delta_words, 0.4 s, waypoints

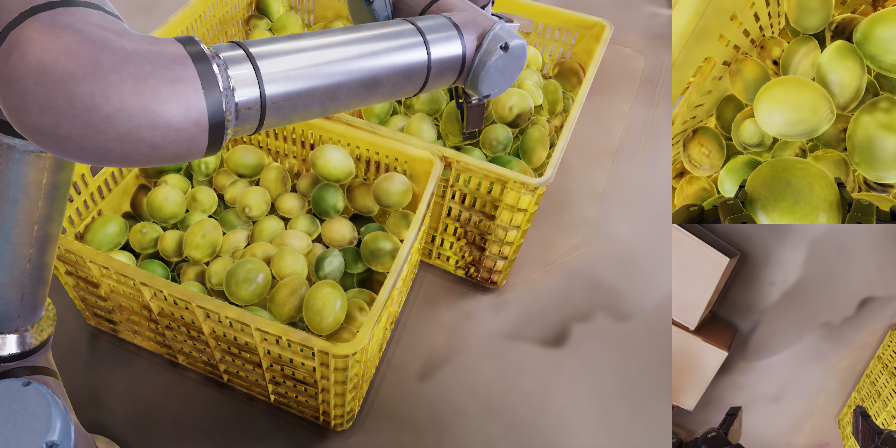R 574 407 362, 11 88 46, -97 0 25, 88. L 209 594 718, 19 98 4, -14 -1 99, 66. Camera 828, 1 76 64, 100 -1 0

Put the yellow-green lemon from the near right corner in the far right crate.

R open 1 L down 9 tipaway 0 open 22
